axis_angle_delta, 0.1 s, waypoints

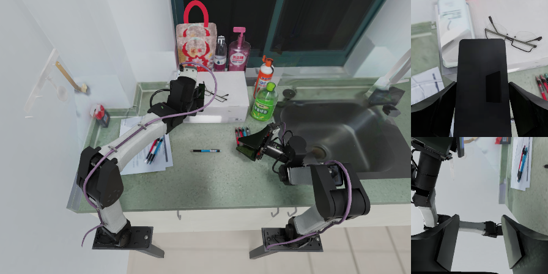R 305 -123 188, 49 87 0, -1 0 -100, 60. L 471 70 248, 89 -13 -44, -15 -99 0, 71. Camera -115 4 920, 52 1 -85, 1 -100 0

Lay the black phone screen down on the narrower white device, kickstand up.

right position: 0.0 0.0 0.1; rotation: -0.96 0.03 0.27 0.6; gripper: 6.0
left position: 8.2 1.9 -0.2; rotation: 0.11 0.17 0.98 3.2; gripper: 5.6
